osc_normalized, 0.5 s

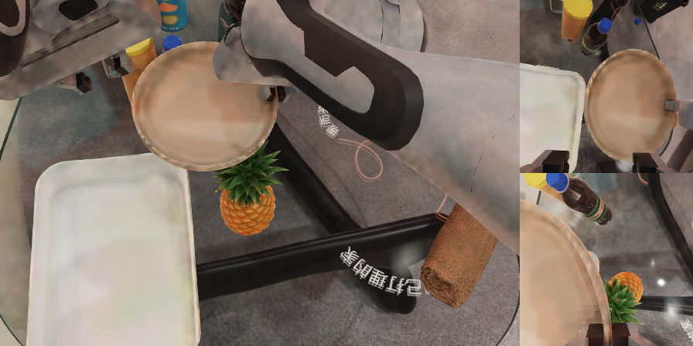R 617 -116 312, 0 37 -93, -1 -93 -37, 5. L 603 86 433, -1 -37 -93, 0 -93 37, 41. Camera 160 3 1001, 45 -10 -89, -21 -98 0

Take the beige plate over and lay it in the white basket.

[-0.004, -0.003, 0.002, 0.000, 0.000, 0.000, 1.00, 0.053, -0.019, -0.332, -0.008, -0.008, 0.006, 0.17]
